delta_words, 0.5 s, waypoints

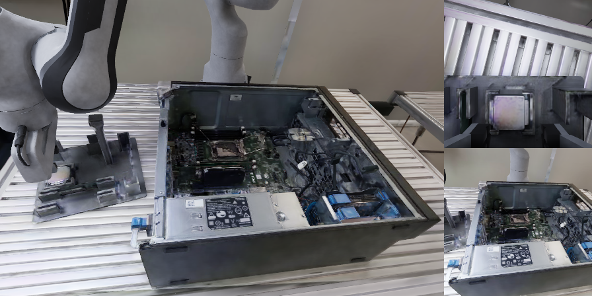R -324 412 352, -1 100 1, -37 -2 93, 43. Camera 477, 8 69 72, 99 -11 0

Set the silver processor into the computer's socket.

R left 4 down 16 near 8 tipnear 1 tipright 1 open 1
